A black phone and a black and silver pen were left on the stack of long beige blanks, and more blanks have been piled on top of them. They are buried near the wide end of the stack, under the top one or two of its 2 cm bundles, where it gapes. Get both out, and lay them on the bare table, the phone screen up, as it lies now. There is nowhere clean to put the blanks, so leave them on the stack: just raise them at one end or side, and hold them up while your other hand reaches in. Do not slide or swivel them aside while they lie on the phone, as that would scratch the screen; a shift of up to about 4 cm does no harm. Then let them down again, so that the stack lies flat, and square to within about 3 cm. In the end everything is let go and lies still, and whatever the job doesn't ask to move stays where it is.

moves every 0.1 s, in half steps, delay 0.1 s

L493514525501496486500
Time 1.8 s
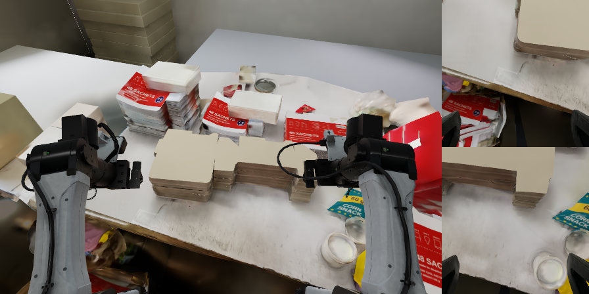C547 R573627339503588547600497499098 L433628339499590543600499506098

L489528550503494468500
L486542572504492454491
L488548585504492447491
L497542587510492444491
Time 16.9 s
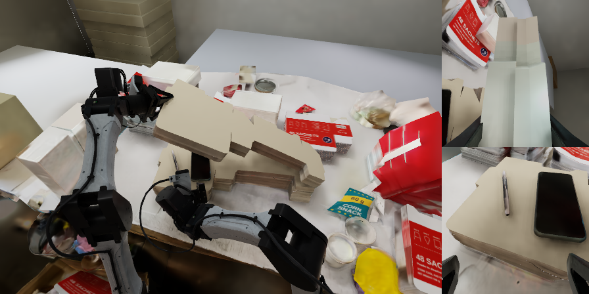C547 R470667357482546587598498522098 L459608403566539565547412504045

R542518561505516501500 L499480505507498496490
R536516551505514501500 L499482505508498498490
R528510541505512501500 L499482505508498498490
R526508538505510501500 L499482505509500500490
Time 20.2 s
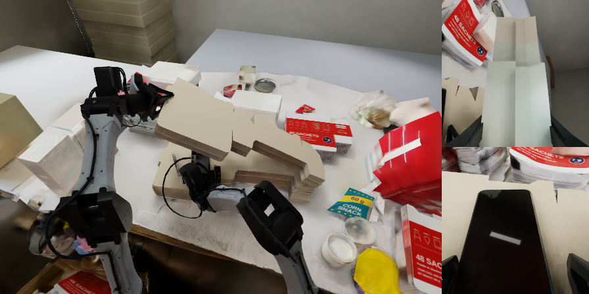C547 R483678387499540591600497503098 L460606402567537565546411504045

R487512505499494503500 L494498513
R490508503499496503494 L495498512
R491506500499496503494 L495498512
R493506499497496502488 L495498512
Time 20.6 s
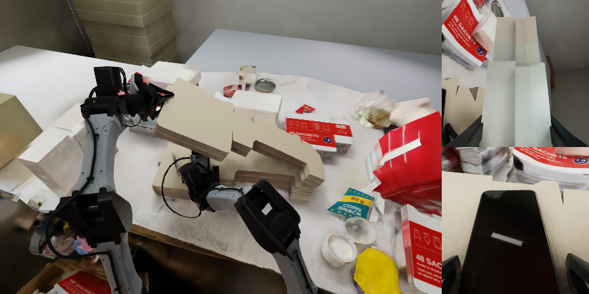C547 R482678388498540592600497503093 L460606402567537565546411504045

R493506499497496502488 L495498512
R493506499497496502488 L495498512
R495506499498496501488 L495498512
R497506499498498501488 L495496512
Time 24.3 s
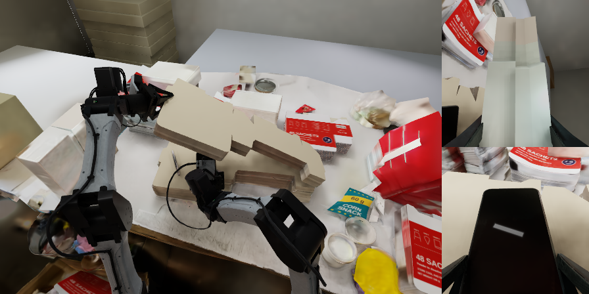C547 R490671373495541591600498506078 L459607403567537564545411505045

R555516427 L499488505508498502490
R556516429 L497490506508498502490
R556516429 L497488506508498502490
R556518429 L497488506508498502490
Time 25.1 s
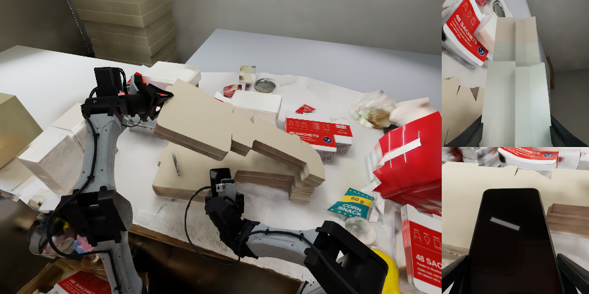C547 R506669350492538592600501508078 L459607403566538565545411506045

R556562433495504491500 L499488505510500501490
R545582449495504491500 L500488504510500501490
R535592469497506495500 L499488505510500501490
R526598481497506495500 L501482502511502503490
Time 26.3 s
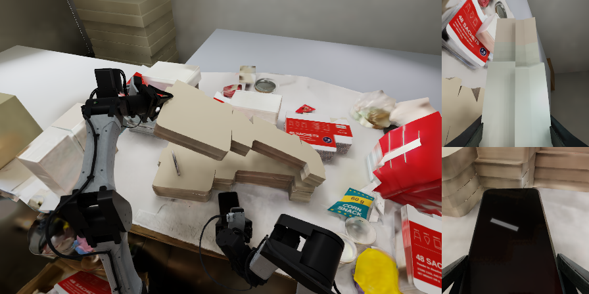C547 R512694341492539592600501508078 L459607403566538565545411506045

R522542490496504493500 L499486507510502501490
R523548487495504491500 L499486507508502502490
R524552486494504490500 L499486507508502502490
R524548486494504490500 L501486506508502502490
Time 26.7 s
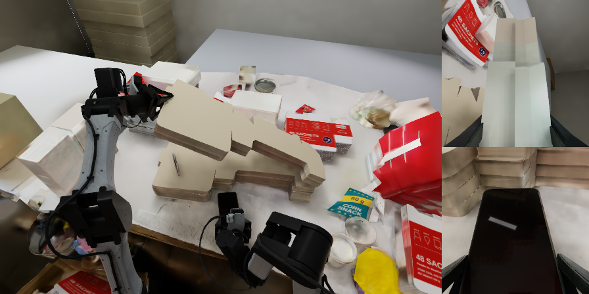C547 R512696341492538592600502508078 L459607403566538565545411506045

R524542486494504490500 L501486506508502502490
R524538486494504490519 L501488506507502501490
R526536485493504488519 L498492508
R526540485492502486512 L495498507
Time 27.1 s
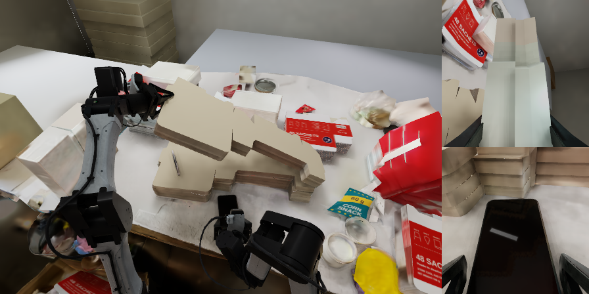C547 R511696342492535593600505507096 L460606403566537565546411503045

R529548481487500482500 L495500507
R529552481486500480500 L495500507
R528550480486500480500 L493500508
R522536485489500485500 L495500507
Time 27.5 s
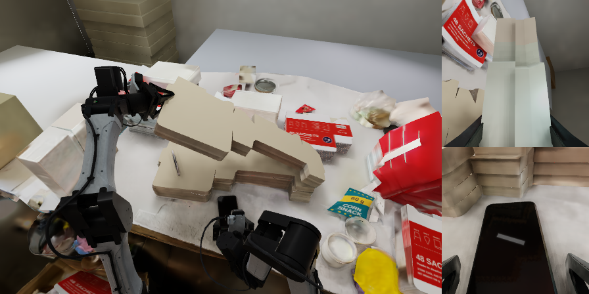C547 R513699341494537593600502506096 L460605403566537565546412503045

R513522490492500491500 L495500507
R507510496495500496500 L495500507
R505508497 L495500507
R503506498 L495500507
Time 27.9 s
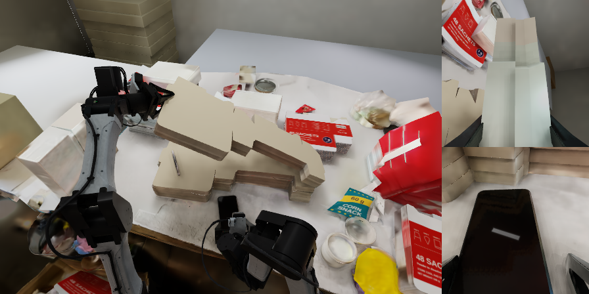C547 R514701340495540592600499506096 L460605403566537565546411503045

R501504497 L495500507
L495500507
L495500507
R497472499 L496500509
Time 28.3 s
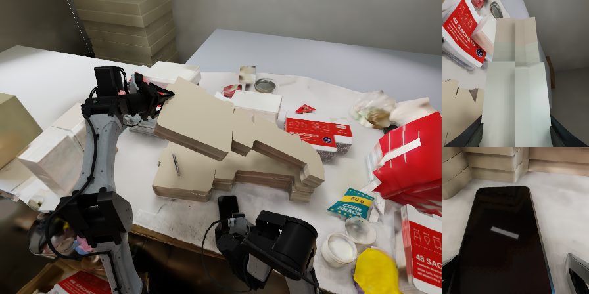C547 R515701340495540591600498506096 L460605403567537565546411502045

R497444499 L496498509
R465416504497490499494 L496498509
R435406507496484500494 L497496506
R402416510491474496488 L499492505
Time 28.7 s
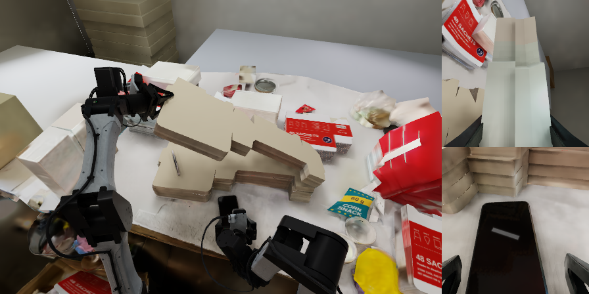C547 R511689340493539592600500508091 L459607403567537565545411504045

R388426506486468492488 L500490504
R386434510484466488488 L500490504
R384434515485466490488 L500490504
R398446531489472493488 L502490503
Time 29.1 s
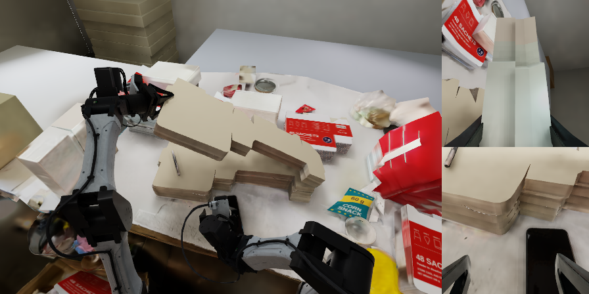C547 R494677343481545587598499522072 L459607403567537565545411504045

R411462542493478495488 L500490504
R422484549493482492488 L500490504
R447492537495488496488 L500490504
R452484548500492500488 L500490504
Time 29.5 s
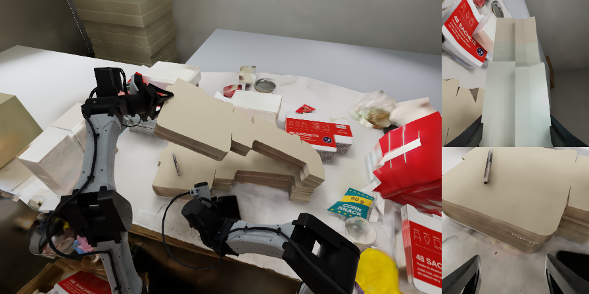C547 R482674349476550583595497530054 L459607403567537565545411504045

R447480560502494503488 L500490504
R436476578503496505488 L500490504
R450476561503496505491 L500490504
R451476560505494504500 L500490504
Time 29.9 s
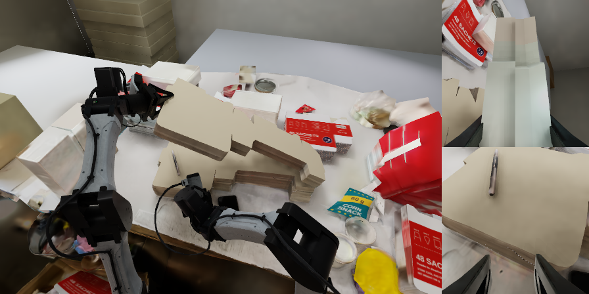C547 R475674358476551583595497530037 L459607403567537565545411504045

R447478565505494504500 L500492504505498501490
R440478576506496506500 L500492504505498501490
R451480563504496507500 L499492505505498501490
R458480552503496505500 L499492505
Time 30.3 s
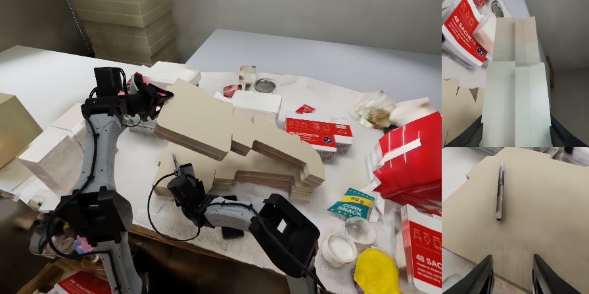C547 R469673367475551583595497530037 L459606403567537565545411504045

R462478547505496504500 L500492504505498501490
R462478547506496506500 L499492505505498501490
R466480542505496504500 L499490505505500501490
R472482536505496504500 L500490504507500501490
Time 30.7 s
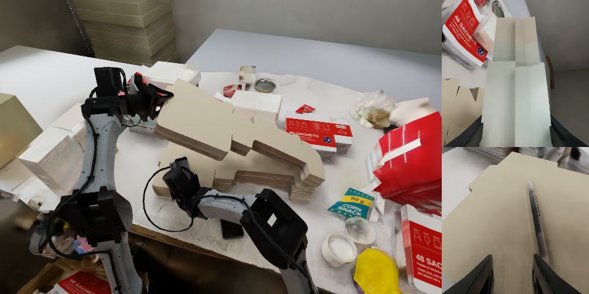C547 R465673373475551582595497531037 L459607403566537565545411505045

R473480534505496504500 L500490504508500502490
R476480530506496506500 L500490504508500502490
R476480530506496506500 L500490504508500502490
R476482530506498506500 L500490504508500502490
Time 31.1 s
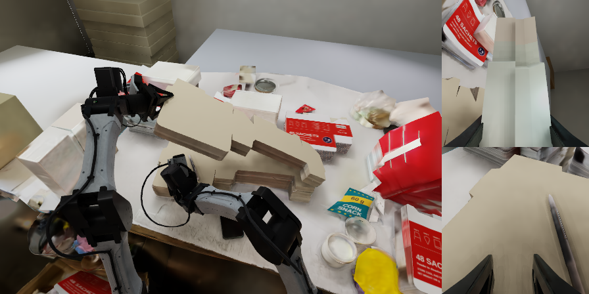C547 R463673375475551582595496531037 L459607403566538565545411505045

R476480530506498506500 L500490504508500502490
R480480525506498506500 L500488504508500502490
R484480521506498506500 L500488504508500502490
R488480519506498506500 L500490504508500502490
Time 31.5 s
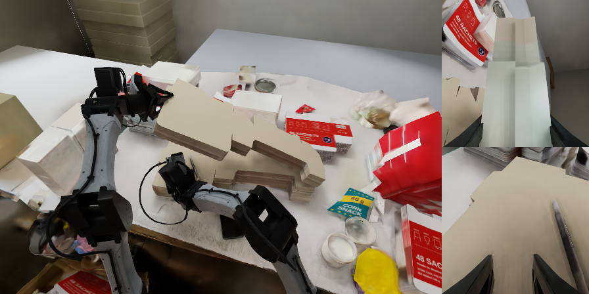C547 R462673377475551582595496531037 L459607403566538565545411505045

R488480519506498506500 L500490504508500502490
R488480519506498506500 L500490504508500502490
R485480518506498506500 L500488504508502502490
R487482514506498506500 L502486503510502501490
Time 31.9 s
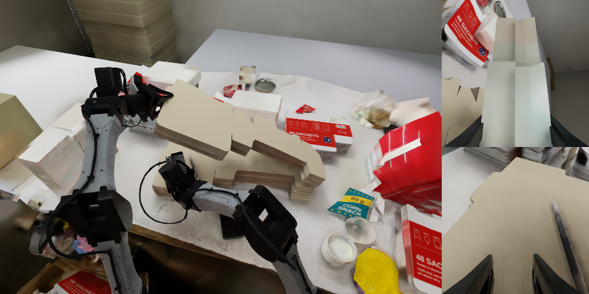C547 R461672378475551582595497531037 L459607403566538565545411506045

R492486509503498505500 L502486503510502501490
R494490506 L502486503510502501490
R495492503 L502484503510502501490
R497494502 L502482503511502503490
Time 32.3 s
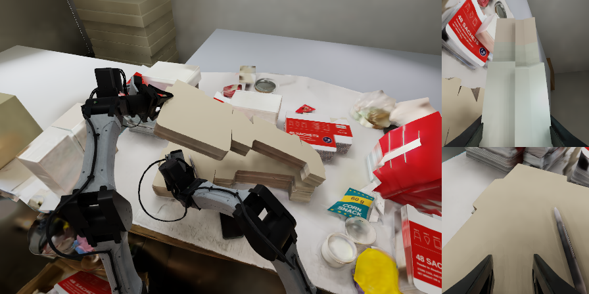C547 R460671379473549583595498532037 L459608403566538565545411507045

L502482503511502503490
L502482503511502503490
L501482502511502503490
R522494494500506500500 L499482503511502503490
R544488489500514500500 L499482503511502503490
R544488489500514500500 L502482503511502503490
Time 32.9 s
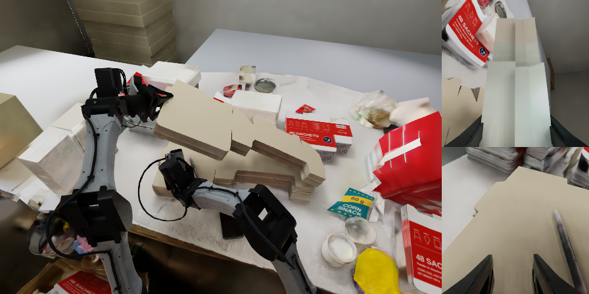C547 R461672379474550583595497531037 L459608403566538565545411507045

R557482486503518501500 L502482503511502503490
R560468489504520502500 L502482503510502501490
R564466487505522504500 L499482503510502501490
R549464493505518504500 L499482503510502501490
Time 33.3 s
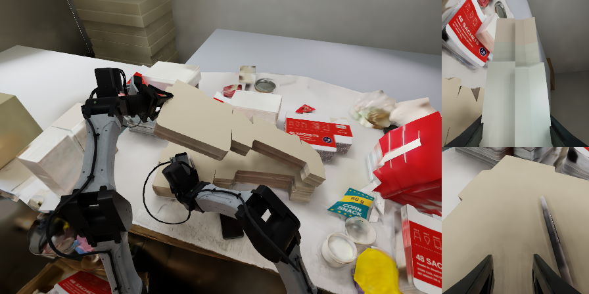C547 R467673377479551584596496526037 L459608403566538565545411507045

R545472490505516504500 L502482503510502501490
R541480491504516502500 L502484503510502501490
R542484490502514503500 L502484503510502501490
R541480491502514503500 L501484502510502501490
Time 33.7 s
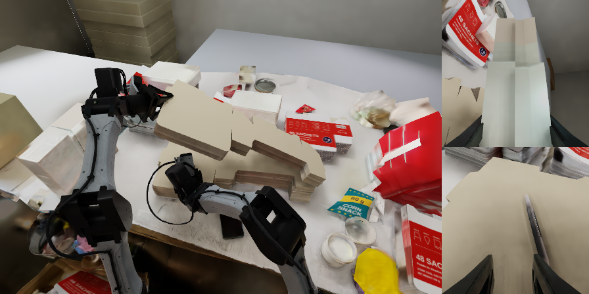C547 R470673376483550585598496521037 L459608403566538565545411507045

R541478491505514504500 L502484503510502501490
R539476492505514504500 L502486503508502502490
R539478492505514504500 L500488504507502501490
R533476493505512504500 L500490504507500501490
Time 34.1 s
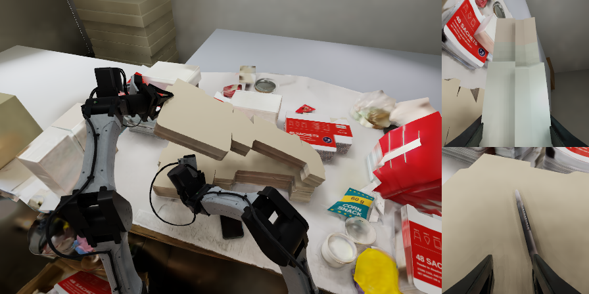C547 R473674376486550585598496518037 L459607403566537565545411505045

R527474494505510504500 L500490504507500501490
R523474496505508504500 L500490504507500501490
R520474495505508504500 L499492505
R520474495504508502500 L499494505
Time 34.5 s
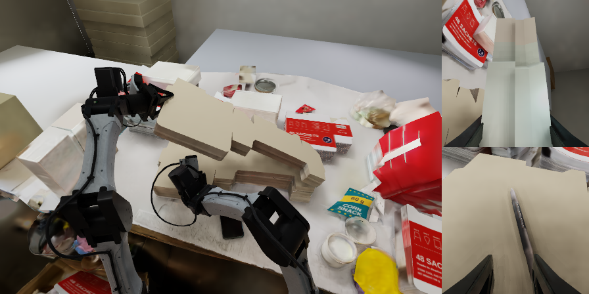C547 R474674376487550586598497517036 L459606403566537565546411504045

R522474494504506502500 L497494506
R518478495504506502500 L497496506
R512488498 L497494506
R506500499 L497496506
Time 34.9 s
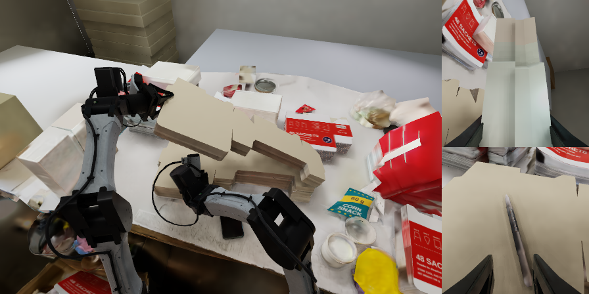C547 R476670375489548587599498514036 L459606403566537565546411504045

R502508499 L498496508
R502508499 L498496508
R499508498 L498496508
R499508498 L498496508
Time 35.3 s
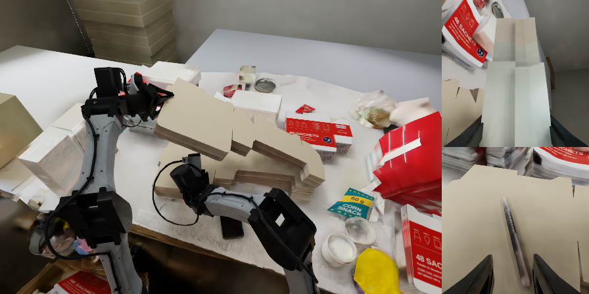C547 R477670375489548587599498513036 L459606403566537565546411504045

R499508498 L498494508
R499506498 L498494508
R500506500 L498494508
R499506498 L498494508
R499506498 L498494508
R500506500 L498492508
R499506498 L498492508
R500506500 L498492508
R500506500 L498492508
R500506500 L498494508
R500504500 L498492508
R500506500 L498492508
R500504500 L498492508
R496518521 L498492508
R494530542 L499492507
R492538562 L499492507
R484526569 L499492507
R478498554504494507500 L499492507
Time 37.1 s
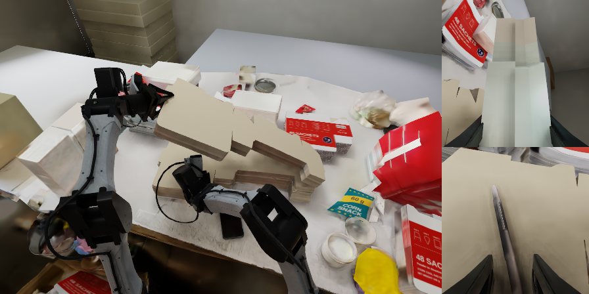C547 R478678382493550586599496511036 L459606403566537565546411504045

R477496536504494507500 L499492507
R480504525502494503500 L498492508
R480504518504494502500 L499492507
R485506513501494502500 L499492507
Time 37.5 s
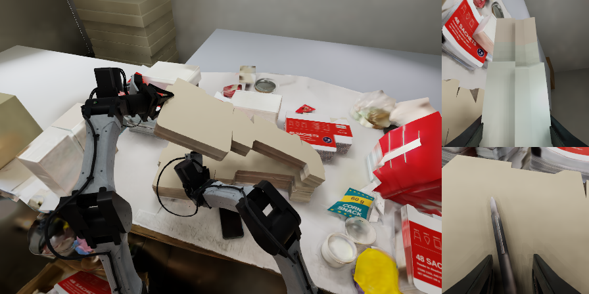C547 R477678386491549587599498512036 L459606403566537565546411504045

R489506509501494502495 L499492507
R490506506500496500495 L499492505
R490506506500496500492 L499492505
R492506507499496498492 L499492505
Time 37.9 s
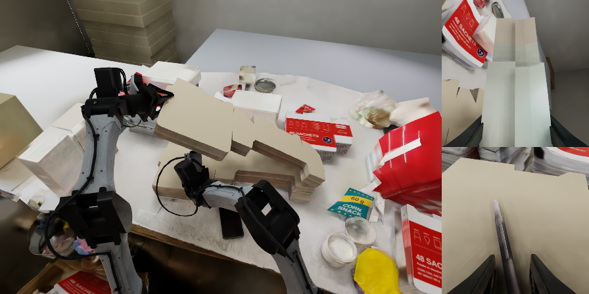C547 R476678386490548587599498512030 L459606403566537565546411504045

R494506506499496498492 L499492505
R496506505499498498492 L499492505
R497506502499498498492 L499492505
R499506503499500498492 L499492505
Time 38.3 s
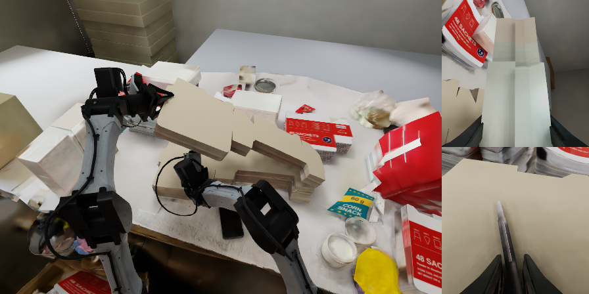C547 R475678387489548587599498514017 L459606403566537565546411504045

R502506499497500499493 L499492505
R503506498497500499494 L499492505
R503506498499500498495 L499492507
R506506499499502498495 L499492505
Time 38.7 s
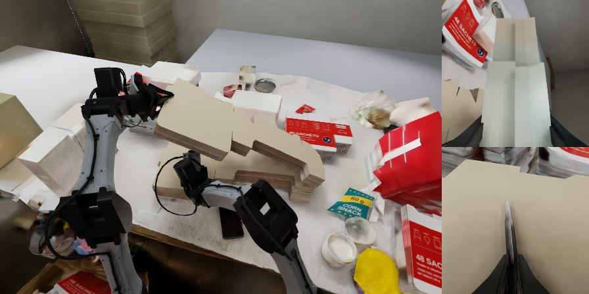C547 R475679387488548587599499515006 L459606403566537565546411504045

R506506499499502498495 L499492505
R506506499 L499492505
R506506499 L499492505
R506506499 L499492505
R506496499499502498506 L499492505
R506486499 L499492507
R509474483 L499492505
R511462466 L499492505
R511462466 L499492505
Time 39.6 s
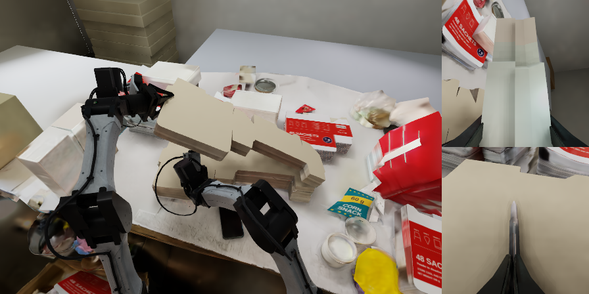C547 R475678387489549587599498514005 L459606403566537565546411504045

R505464472 L499492505
R497462486 L499492505
R493464488503500505500 L499492505
R493462488503500505500 L499492505
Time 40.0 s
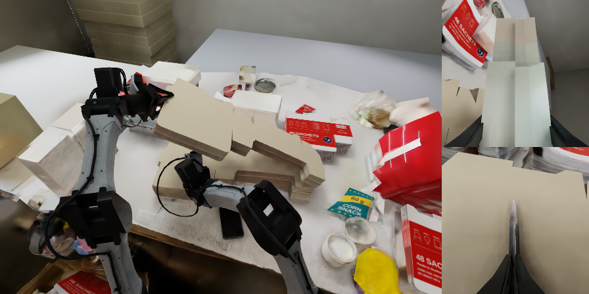C547 R478678385491550586599495513005 L459606403566537565546411504045

R493462488503500505500 L499492505
R492464491504498507500 L499492505
R489466497507498508500 L499492505
R490468503508500509500 L499492505
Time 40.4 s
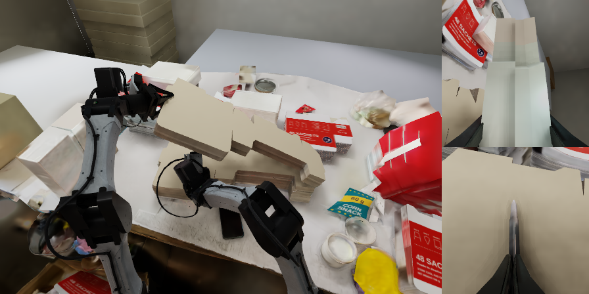C547 R478677383491552585599495513005 L459606403566537565546411504045

R490474506507500508500 L499492505
R492482507506500506500 L499492505
R492484507506500506500 L499492505
R494486506505500504500 L499492505
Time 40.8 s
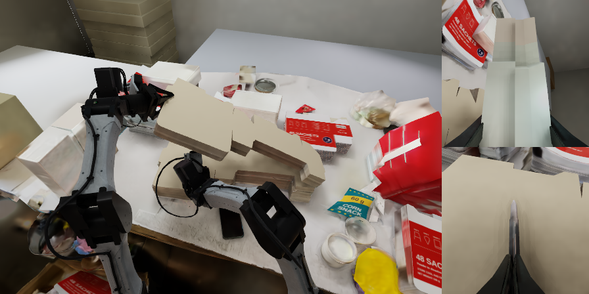C547 R477675383490551586599496513005 L459606403566537565546411504045

R496488505 L499492505
R498492504 L499492505
R498494504 L499492507
R499494503 L499492507
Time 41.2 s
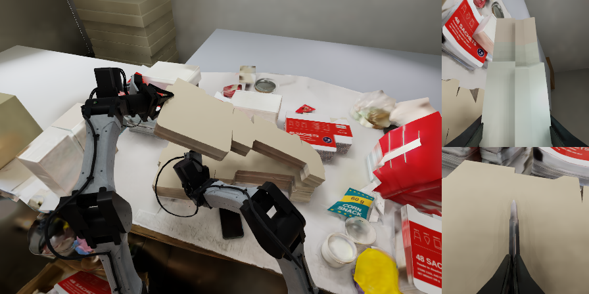C547 R477675383490549586599497513005 L459606403566537565546411504045

R499496503 L499492505
R498496501 L499490505
R498496501 L500488504505502501490
R498496501 L500488504505502501490
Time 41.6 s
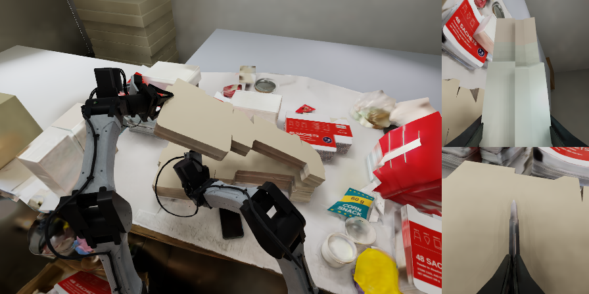C547 R477675383490549586599497513005 L459607403566537565545411505045

R498496501 L500488504507502501490
L501488502508502502490
L501486502508502502490
L503486501508502502490
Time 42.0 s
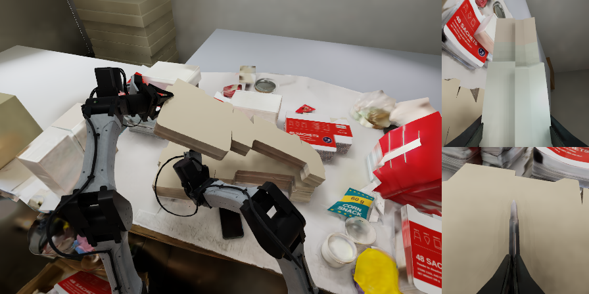C547 R477674384490549587599498513005 L459607404566537565545411505045

L501486502508502502490
R501502469500488500500 L501486502508502502490
R500502440500476500500 L501486502508502502490
R499504425500470500500 L501486502508502502490
R492506417500462500500 L501486502508502502490
R486510416498458501500 L501486502508502502490
